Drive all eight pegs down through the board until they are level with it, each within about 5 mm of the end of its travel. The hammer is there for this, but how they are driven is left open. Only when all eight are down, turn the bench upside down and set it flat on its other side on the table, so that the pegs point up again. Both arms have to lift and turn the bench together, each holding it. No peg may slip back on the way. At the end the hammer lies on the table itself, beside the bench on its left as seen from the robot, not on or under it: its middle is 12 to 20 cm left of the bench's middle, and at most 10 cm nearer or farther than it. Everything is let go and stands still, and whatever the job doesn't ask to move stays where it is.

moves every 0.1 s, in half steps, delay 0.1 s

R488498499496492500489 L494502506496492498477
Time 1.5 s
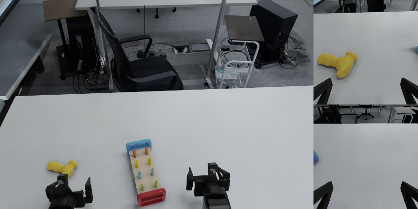C547 R544698357494534594600500506099e563698237 L428704347495538592600501506099e425698226

R474498498490484499489 L487502509494486496477
R462488502486478497493 L483498521492478492487
R448474507484472495500 L480504527489470487500
R439468508484470495500 L474506531487468485500
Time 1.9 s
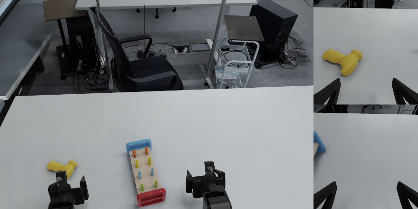C547 R540700355484545588599501517088e565698240 L425705349485544589599498517075e429699230

R442470507486472493500 L476508531485470485500
R442476503484472491500 L472508528487468487500
R440480502482472491500 L474510529487468485500e518498563
R444478505483474489500 L480514527485468483500e510494567
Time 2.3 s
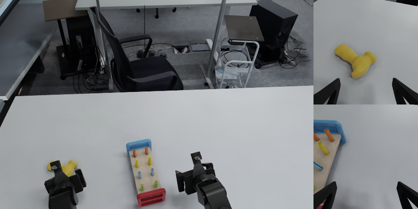C547 R528698355471559575593501536088e568697250 L418706353470554578591493541075e436700241

R444482505481476489500 L480512529485472489500
R442488505479478487500 L480508531485472489500
R440492504477480485500 L484512531485470485500
R436500504475486485500 L482514529485470485500e502482574
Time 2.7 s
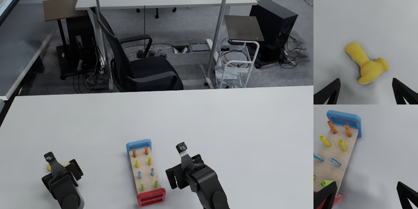C547 R519694355466573560587499549088e567695263 L412707358458565564579491561075e438698255

R430504504473490484500 L478516529485470485500e490478574
R428508502473496484500e458482572 L476514529483474489500
R434510504473504482500e529440616 L470510528482472491500
R438514502479512485500 L470512528485470489500
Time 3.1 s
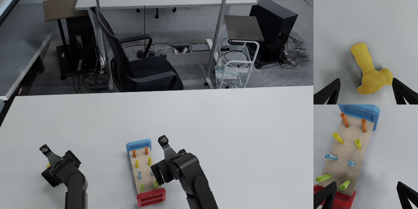C547 R507694355471586543586503551088e562691277 L407709363453575547563491577075e438694269

R462518506487512479500 L477516525483472487500e484464571
R474518502493512490500e510454563 L491516518487482489500e479474549
R470518498498508492500 L487510515490488497500
R482516503498516496500 L483510509490486495500
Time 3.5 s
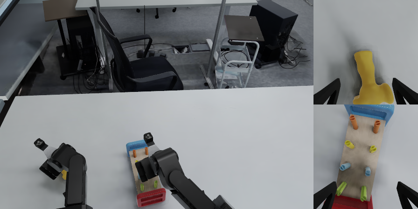C547 R498696355481591537590501543088e567680295 L402710366451581532547494588075e436688281

R472516498498514498500e475490523 L489510513490488493500
R466508498500508498500 L485504511492488496500
R474504500502506496500 L486506505494490496500e481482523
R478506503500508498500 L488506503494492496500e479482521
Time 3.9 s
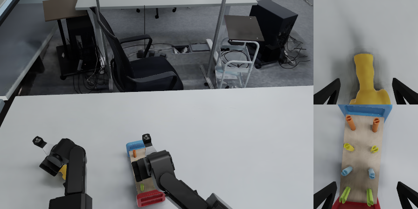C547 R496698355485591538594501533088e564679297 L400711368452584524539497592075e435684287

R478508501500508498500 L484502507494492500500
R478506503502508498500 L491500512494492498500
R478504503502506498500e485482523 L497502512494494496500
R484504501e493482522 L498504504
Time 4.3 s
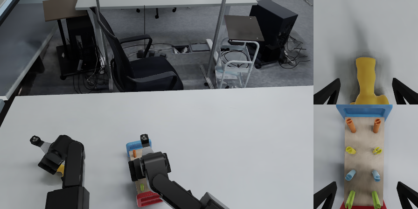C547 R493699355488591539596502526088e561678299 L398712370452586518534499594075e433681291

R494500504 L496506498
R504504504 L496504498
R504504504 L496504498
R504504504 L496504498
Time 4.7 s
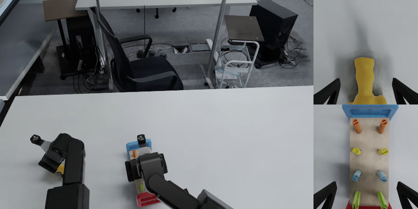C547 R491699355488591539596502527088e560676301 L398712370453586517533500594075e433680292

R504504502
hold
hold
hold
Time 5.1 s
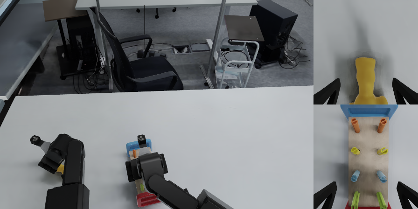C547 R491699355488591539596501526088e560676301 L398712370453587516532500595075e432680292

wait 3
R502514502 L492516504502506500500
R504528504 L484536503502510500500
R506550500 L486560493
R504564492494500500500e506504492 L497578488
R503566484492502500500e508504494 L509572484492500498500
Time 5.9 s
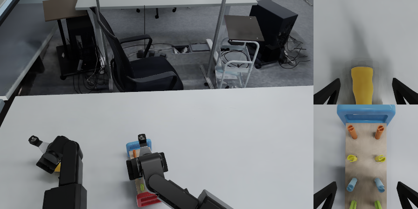C547 R491703358488590542596501526088e560676301 L394717372452585521536497593075e431680292

R507550488494500496500 L515554487492500496500
R499526490 L516528495
R499516490 L518516497
R497508488496498502460 L518506499500502498460
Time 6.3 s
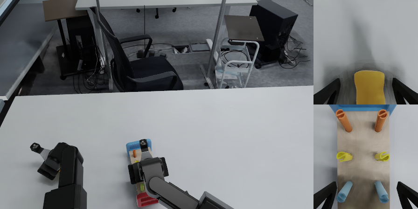C547 R492709358490591541597499525088e561676301 L393725370452586517535500594075e432681291

R497506488496500502460 L518504501500502498460
R497478490498500502460 L520486501500508498460e492506492
R497450490498498500460e510468533 L526470504500512500460e489508487
R494456492500494502460e516462535 L530466508504524504460
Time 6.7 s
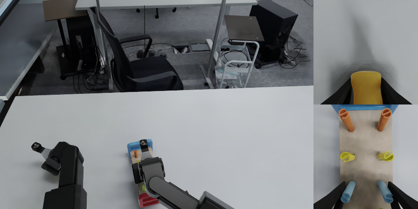C547 R493709356491592538597499524060e562675302 L396724370455588518537500593040e431681291

R492458506506486502460 L528472506504532504460
R490472503504480504490 L532482504504536504460
R490484499502474504490 L534490506504536504490
R494484504502472504490e533470516 L538494506504536502490
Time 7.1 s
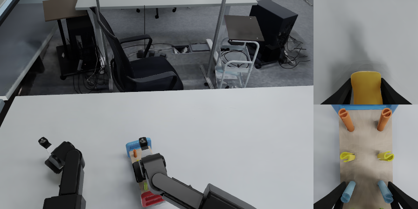C547 R493706356488592537594499534060e566670306 L402720372459587527556500583040e429684286

R498480506502472504490e535462522 L540496506502536502490
R499474512508472502490 L540496504502536502490
R494478508506474504490 L540496504502538500490
R490484499502472504490 L540496504502536500490
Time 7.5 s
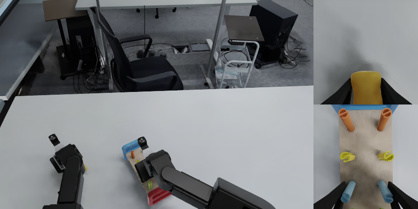C547 R494706357482592534586499551060e572665308 L409720374467587537575501566040e427686281

R494482504502472504490 L538498502502536502490
R499482510502476504490e523464517 L542498504502538500490
R501488510502476502490e521464517 L542498502502536500490
R503488512504474498490 L540498500502536502490
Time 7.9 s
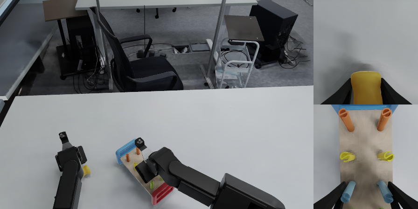C547 R493704357473592529574501567060e576661309 L416720376478587544590500544040e423687278

R502492508500476502490 L544498503502538502490
R502492508500476502490 L544500501502536502490
R501490512502476502490 L542502500502536500490
R501490512502476502490 L544502501500538500490
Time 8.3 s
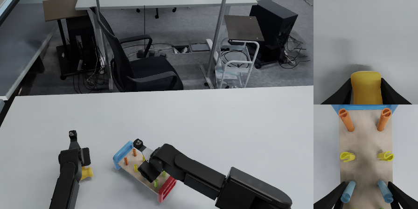C547 R494704357468592524560500580060e579656311 L423720377490587548598500520040e419687277

R501490512502476502490 L540502500500536502490
R501490510502476502490 L542500502502536500490
R501490512500476502490 L542502504500536500490
R501490512500476502490 L530516504500526502490
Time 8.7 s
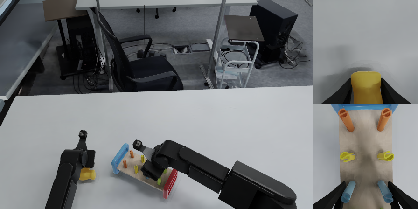C547 R494704358464592518544500590060e581652313 L431721377503587549600500495040e415686277

R501490514502478500490 L518528505500516502490
R501492510500478500490 L512532497498508500490
R499490510500476502490 L508524494
R499490512500476502490 L508496496498502500520
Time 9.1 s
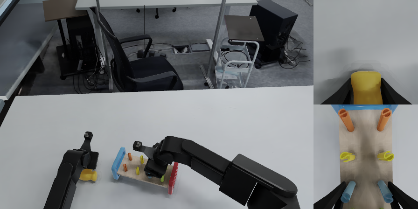C547 R495705359462592511527500596060e580648316 L433724379507587550599501486040e414685278

R497490512500476502490 L508478496498502500520
R495490512502478504490 L510446501502502500519
R489490509502478504490 L510418505506504500500
R484488505500484502490 L511424511508504498500
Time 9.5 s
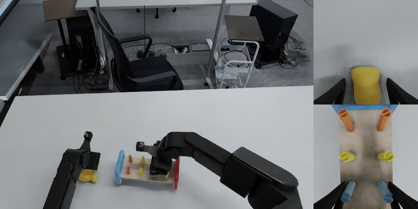C547 R498705360460592504510500599060e580643318 L433721377506589546599501485059e414685277

R484488507502482502490 L511452489514500499500
R484488505502474504490 L512476461518496497500
R486496507502482502490 L516490429522496499475
R485502509502490500490 L517496415522494499475
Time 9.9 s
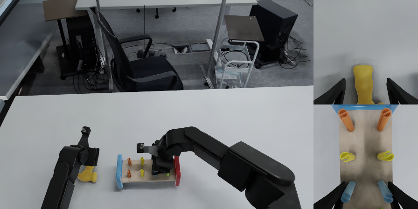C547 R498705361460592498496501600060e577641320 L435712374507584554599501487054e413686273

R484504503500492502490 L518484427522496497486
R482508501 L520476433526496500500
R480510503 L522476431528494500500
R482512497 L528486426522496497500
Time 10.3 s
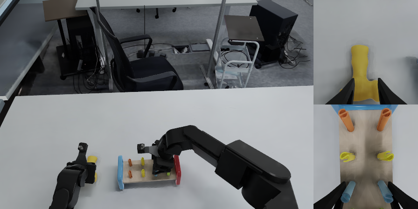C547 R499708362461592497493500600060e575640321 L436711361503574567600503492033e414693256

R480512493 L536492426520496497500
R481514489 L546486431526496496500
R479512489e488520495 L552492433522498493500
R479508487 L562506437518496493500
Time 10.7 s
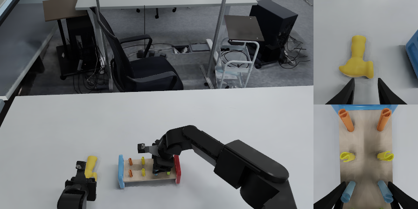C547 R499709364460592499494499600060e574641321 L439710349499562578600504497033e418697239

R479508487 L573508448522496495500
R483506487 L581514451519500491500
R483488487498498502519 L581524459518498493500
R483470487500498502519 L576526474522494497500
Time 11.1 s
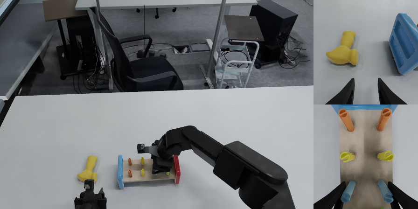C547 R498709363461592498494499600060e574642321 L448711341497548588600503502033e427698226

R483462489500496504517 L585536479514496493500
R487452489500496502500 L569544478504500494500
R496448498 L547532483504500496500
R496448498502496500500 L537522488504498498500
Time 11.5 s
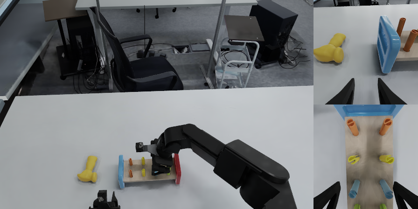C547 R498704362462593497494501600077e575640321 L458715339494536593600501506033e436699222

R494458496502496498500 L539518488502500496500e508500500
R490470493 L537516488e498500504
R492480492500498498500 L526514498
R499488490500498496500 L508514504
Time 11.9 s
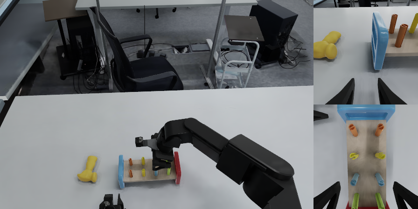C547 R499698363465594498494500600077e576637322 L463717338494534594600501507033e437699222

R500488492500496496500 L508512508
R500488492500496494500 L505510512
R500490492500498494500 L505510510e485502521
R499490490500498496500 L506512508e483502523
